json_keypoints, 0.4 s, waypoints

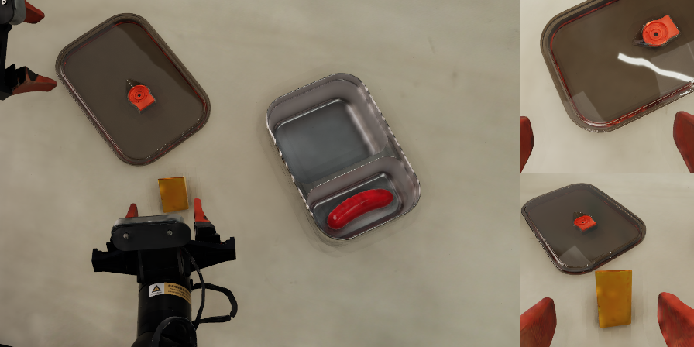R 248 123 86, 82 29 -50, 30 -95 -5, 72. L 428 347 87, 27 -50 -82, -90 -43 -3, 95. Camera 70 -37 887, 30 7 -95, 22 -98 0
{"right": {"points": [149.9, 88.1, 146.1, 234.0, 166.1, 88.3, 261.6, 78.9, 83.3]}, "left": {"points": [395.6, 407.5, 185.5, 376.3, 322.2, 85.2, 479.8, 372.1, 88.8]}}

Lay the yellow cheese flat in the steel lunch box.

{"right": {"points": [162.3, 91.2, 125.8, 249.5, 165.2, 66.8, 276.1, 76.1, 67.8]}, "left": {"points": [395.4, 407.6, 185.5, 376.2, 322.1, 85.2, 479.9, 372.3, 88.8]}}
